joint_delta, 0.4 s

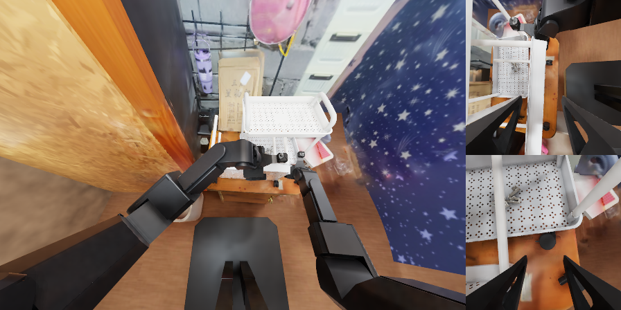R joints 1 8 -4 -76 -9 -1 42, 502 -296 64, 55 -7 -83, -13 -99 0, 59. L joints 22 -7 -47 101 24 -41 -78, 424 -82 269, 17 -47 -86, -98 2 -20, 66. Torso joints 40. Base. Camera 217 24 721, 50 0 -87, 0 -100 0

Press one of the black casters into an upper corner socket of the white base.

R500500500500500500500501 L536500466472517501502499 B500500500
